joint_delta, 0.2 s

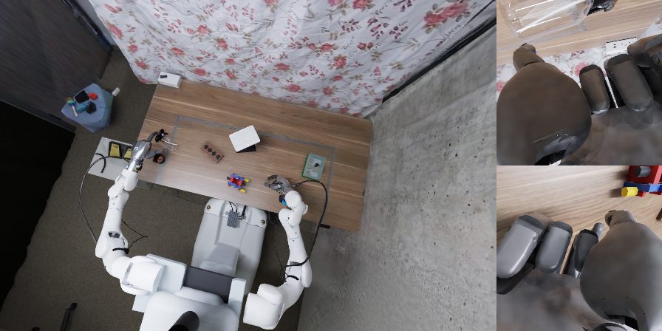R joints -51 -36 -13 -122 -22 -60 59, 476 -145 100, -22 74 -63, -69 34 64, 10, tips -23 -160 231, -22 -177 230, 0 -139 141, 17 -145 132, 34 -150 121. L joints 71 53 -8 -72 26 -28 15, 548 509 121, 57 -33 -75, 80 44 41, 83, tips -53 123 236, -54 222 233, -8 139 139, 10 147 132, 30 150 125. Camera 310 -83 1305, 19 5 -98, 25 -97 0

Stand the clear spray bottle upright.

R500500500500500500500499t500500500i500500500m500500500 L465555526525538469468503t500500500i500500500m500500500
